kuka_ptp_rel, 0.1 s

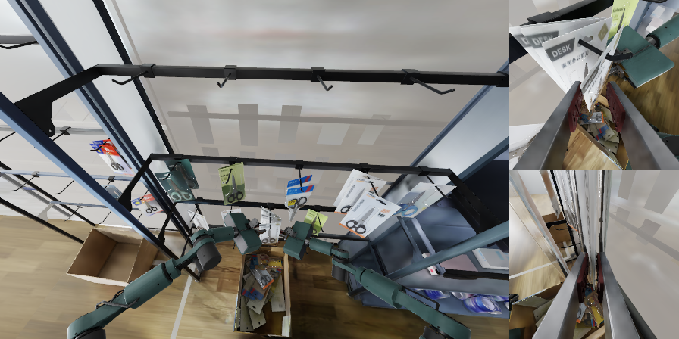R joints 143 -91 30 21 -23 32 -139, 646 -108 578, 47 77 -43, 86 -52 1, 8. L joints -118 -98 144 -83 -6 42 6, 613 -23 693, 39 -67 -63, -85 -53 4, 23. Base. Camera 303 0 1383, 68 0 -73, 0 -100 0

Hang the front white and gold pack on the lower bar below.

R: GRIP(3.0)
L: PTP_REL {A1 0.00, A2 -0.17, A3 0.10, A4 0.00, A5 0.04, A6 0.68, A7 -0.28}
L: GRIP(22.6)
